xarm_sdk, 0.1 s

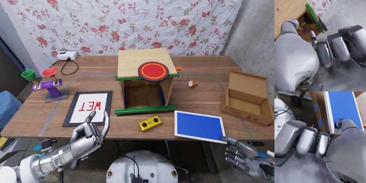R 268 -326 61, 64 77 -2, -4 6 100, 6, tips -51 -156 224, -52 -169 226, -20 -142 134, -1 -145 130, 17 -145 120. L 298 172 215, 94 -9 34, -18 -95 25, 35, tips -77 146 216, -78 192 217, -35 150 115, -16 152 116, 7 157 113. Camera 42 28 609, 68 1 -74, 0 -100 -1
right.set_servo_cartesian([268.1, -326.1, 61.5, 91.1, 4.0, 140.5])
right.set_gripper_position(55)
right.move_thumb(-50.8, -155.9, 224.4)
right.move_index(-52.1, -168.7, 226.1)
right.move_middle(-20.5, -141.5, 133.6)
right.move_ring(-0.9, -145.1, 130.2)
right.move_little(17.3, -145.5, 119.5)
left.set_servo_cartesian([298.3, 172.3, 215.4, 35.7, -65.1, 136.1])
left.set_gripper_position(312)
left.move_thumb(-76.8, 145.8, 215.9)
left.move_index(-78.2, 192.2, 216.9)
left.move_middle(-35.4, 149.6, 115.0)
left.move_ring(-15.6, 151.5, 115.7)
left.move_little(7.4, 157.1, 113.1)

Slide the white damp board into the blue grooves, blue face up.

right.set_servo_cartesian([272.9, -289.8, 66.3, 90.0, 4.4, 140.8])
right.set_gripper_position(0)
right.move_thumb(-50.9, -155.8, 224.5)
right.move_index(-52.1, -168.8, 226.1)
left.set_servo_cartesian([298.3, 172.2, 215.6, 35.7, -65.1, 136.1])
left.set_gripper_position(301)
left.move_thumb(-76.8, 145.7, 215.9)
left.move_index(-78.4, 192.5, 216.9)
